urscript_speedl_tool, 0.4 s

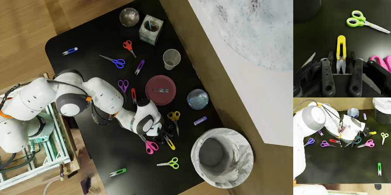R 113 1395 -77, 41 70 -59, -82 -1 -58, 45. Camera 1414, -1 99 13, 100 1 0

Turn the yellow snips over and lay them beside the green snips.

speedl(in_tool([0.000, -0.001, 0.001, -0.01, -0.01, 0.00]), a=5)
rq_move(254)
